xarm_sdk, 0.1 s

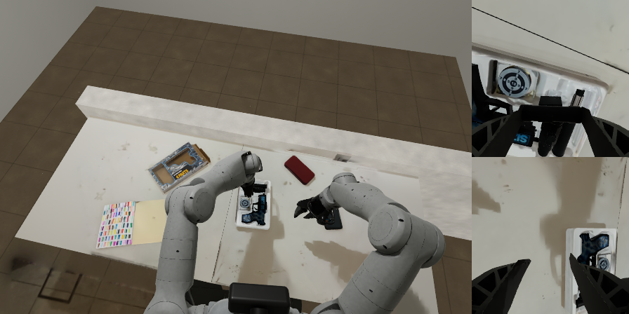R 377 -202 148, -13 40 -91, 1 92 40, 51. L 511 24 72, 2 -9 -100, 97 24 0, 63. Camera 77 49 1173, 48 3 -88, 8 -100 1
right.set_servo_cartesian([376.8, -201.9, 148.2, 156.4, -7.4, -177.7])
right.set_gripper_position(527)
left.set_servo_cartesian([511.3, 23.9, 72.2, -179.9, 5.1, 104.0])
left.set_gripper_position(655)

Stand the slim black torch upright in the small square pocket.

right.set_servo_cartesian([377.2, -203.9, 149.0, 156.5, -7.2, -177.7])
right.set_gripper_position(533)
left.set_servo_cartesian([513.2, 24.0, 71.3, -180.2, 5.0, 103.9])
left.set_gripper_position(234)
